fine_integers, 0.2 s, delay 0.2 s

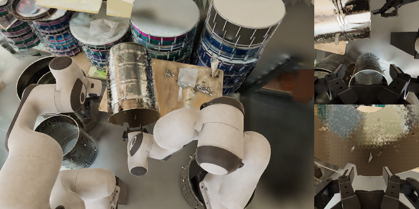R 308 125 92, 81 10 -58, 11 -99 -3, 55. L 335 307 316, 2 0 -100, -100 0 -2, 85. Camera -87 30 1123, 46 -3 -88, -5 -100 1
30761,12493,9199,-27236,-1228,-14042,5454,33502,30694,31585,-22068,22131,-227,8495

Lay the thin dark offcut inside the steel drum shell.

29734,11562,10309,-27582,-1379,-14061,5460,33504,30693,31585,-22068,22132,-227,8497
